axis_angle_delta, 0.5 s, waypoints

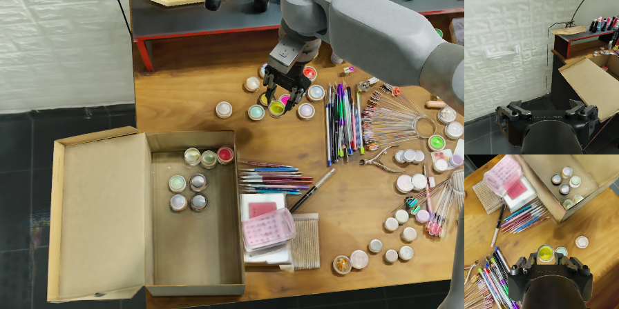R 546 -118 113, -18 16 -97, 69 72 -1, 36. L 296 595 266, 72 -37 -59, -46 -89 -1, 102. Camera 94 63 1201, 32 -6 -95, -18 -98 0

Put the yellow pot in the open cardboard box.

right position: -0.3 0.7 1.2; rotation: 0.13 0.06 0.99 0.9; gripper: 2.9
